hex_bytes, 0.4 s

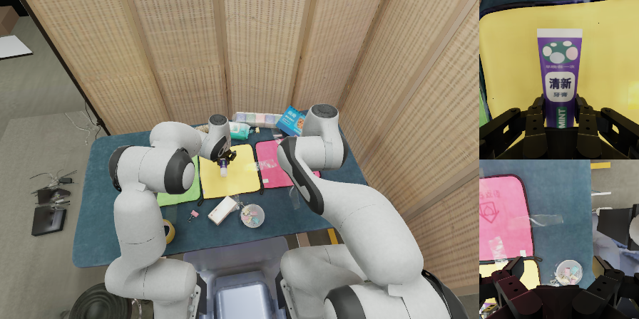R 214 846 485, -1 100 -1, 6 -1 -100, 85. L -101 1095 690, -1 100 3, 100 1 8, 32. Camera 1153, -2 84 54, 100 2 0

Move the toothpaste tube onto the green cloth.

8008008008008008000007FC80280980F7F480DFFC
